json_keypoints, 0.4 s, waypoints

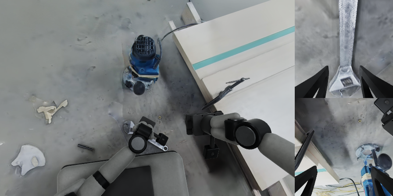R 289 -273 304, 33 0 -94, 0 100 0, 79. L 300 -102 42, 0 0 -100, -82 57 0, 44. Camera 182 8 978, 29 -16 -94, -13 -98 13
{"right": {"points": [248.7, -273.3, 417.5, 288.8, -322.7, 304.4, 288.8, -224.0, 304.3]}, "left": {"points": [299.9, -102.3, 161.6, 273.6, -84.1, 41.6, 325.9, -120.6, 41.6]}}

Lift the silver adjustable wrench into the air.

{"right": {"points": [250.7, -272.7, 419.0, 290.9, -322.6, 306.2, 290.6, -223.6, 305.7]}, "left": {"points": [293.6, -100.4, 134.8, 266.6, -81.6, 14.8, 319.5, -119.8, 14.7]}}
